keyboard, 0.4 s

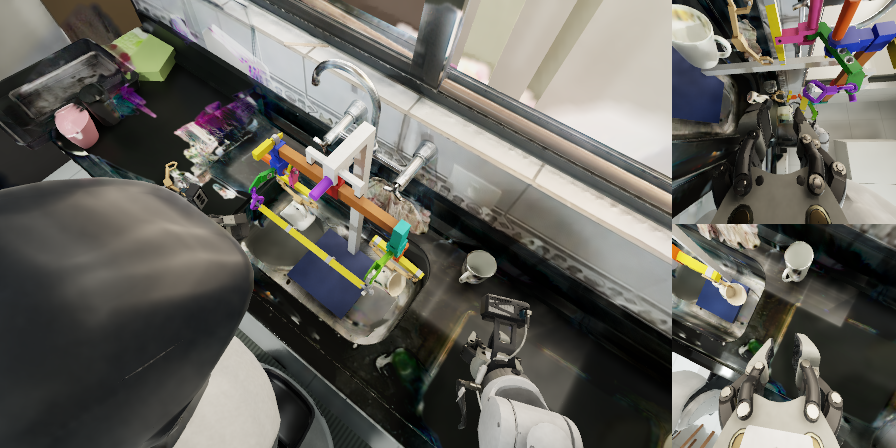R 274 726 125, 14 77 63, 97 1 -23, 27. L -210 755 387, 96 3 29, 6 -100 -6, 26. Camera 931, 0 89 45, 100 0 0

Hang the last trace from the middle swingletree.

L> a32 f13 w29 k4 e1 j9
